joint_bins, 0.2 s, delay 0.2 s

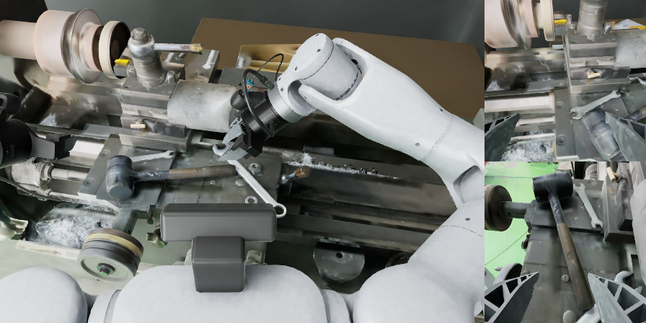R joints 1 -40 12 -104 58 52 51, 390 4 109, 4 66 -75, 100 -9 -3, 46. L joints 3 28 -28 -137 -117 52 11, 350 301 177, 78 -20 -59, -26 -97 -1, 78. Camera -153 -14 676, 67 -2 -74, -1 -100 2

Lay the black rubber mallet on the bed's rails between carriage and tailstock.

134 92 119 154 119 120 139 149 128 128 128 128 128 128 128 255
